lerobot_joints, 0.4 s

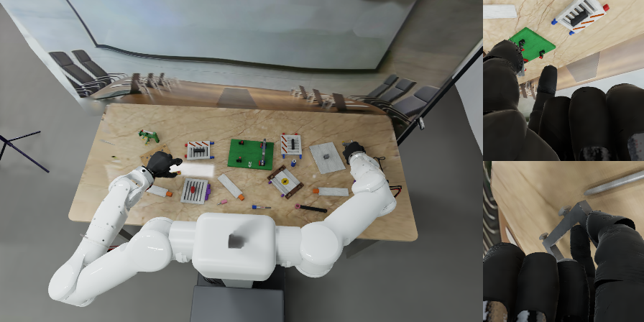R joints -12 -42 -53 -47 -26 6 -20, 546 -550 41, 4 -26 -97, -100 -10 -1, 8, tips 15 -136 183, 14 -154 183, -3 -130 114, 11 -124 105, 25 -126 96. L joints 142 -34 -126 -129 38 -19 -8, 351 269 239, 7 -44 -89, 97 -18 17, 30, tips -19 137 202, -15 166 189, -25 138 99, -4 131 97, 12 130 94. Camera -166 -34 1308, 47 3 -88, 5 -100 -1
{"right_j1.pos": -11.5, "right_j2.pos": -41.6, "right_j3.pos": -53.5, "right_j4.pos": -47.3, "right_j5.pos": -25.6, "right_j6.pos": 5.5, "right_j7.pos": -19.9, "right_grip.pos": 8, "right_thumb_x.pos": 14.9, "right_thumb_y.pos": -135.5, "right_thumb_z.pos": 182.6, "right_index_x.pos": 14.4, "right_index_y.pos": -154.2, "right_index_z.pos": 182.6, "right_middle_x.pos": -3.4, "right_middle_y.pos": -130.3, "right_middle_z.pos": 114.1, "right_ring_x.pos": 11.1, "right_ring_y.pos": -123.9, "right_ring_z.pos": 105.2, "right_little_x.pos": 24.9, "right_little_y.pos": -126.5, "right_little_z.pos": 96.4, "left_j1.pos": 141.7, "left_j2.pos": -33.6, "left_j3.pos": -126.5, "left_j4.pos": -129.1, "left_j5.pos": 38.0, "left_j6.pos": -19.0, "left_j7.pos": -7.7, "left_grip.pos": 29, "left_thumb_x.pos": -18.5, "left_thumb_y.pos": 136.7, "left_thumb_z.pos": 202.0, "left_index_x.pos": -15.3, "left_index_y.pos": 165.6, "left_index_z.pos": 189.0, "left_middle_x.pos": -24.7, "left_middle_y.pos": 138.2, "left_middle_z.pos": 98.8, "left_ring_x.pos": -3.8, "left_ring_y.pos": 130.5, "left_ring_z.pos": 97.4, "left_little_x.pos": 11.7, "left_little_y.pos": 129.6, "left_little_z.pos": 93.7}

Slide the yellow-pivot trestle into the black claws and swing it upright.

{"right_j1.pos": -6.6, "right_j2.pos": -38.3, "right_j3.pos": -54.7, "right_j4.pos": -55.0, "right_j5.pos": -28.1, "right_j6.pos": 4.5, "right_j7.pos": -21.0, "right_grip.pos": 0, "right_thumb_x.pos": 14.8, "right_thumb_y.pos": -135.5, "right_thumb_z.pos": 182.7, "right_index_x.pos": 14.3, "right_index_y.pos": -154.4, "right_index_z.pos": 182.7, "right_middle_x.pos": -3.4, "right_middle_y.pos": -130.3, "right_middle_z.pos": 114.1, "right_ring_x.pos": 11.1, "right_ring_y.pos": -123.9, "right_ring_z.pos": 105.2, "right_little_x.pos": 24.9, "right_little_y.pos": -126.5, "right_little_z.pos": 96.4, "left_j1.pos": 139.5, "left_j2.pos": -30.5, "left_j3.pos": -123.6, "left_j4.pos": -127.9, "left_j5.pos": 35.5, "left_j6.pos": -20.0, "left_j7.pos": -5.8, "left_grip.pos": 28, "left_thumb_x.pos": -19.0, "left_thumb_y.pos": 135.9, "left_thumb_z.pos": 202.4, "left_index_x.pos": -15.4, "left_index_y.pos": 165.8, "left_index_z.pos": 189.1, "left_middle_x.pos": -24.7, "left_middle_y.pos": 138.2, "left_middle_z.pos": 98.8, "left_ring_x.pos": -3.8, "left_ring_y.pos": 130.5, "left_ring_z.pos": 97.4, "left_little_x.pos": 11.7, "left_little_y.pos": 129.6, "left_little_z.pos": 93.7}
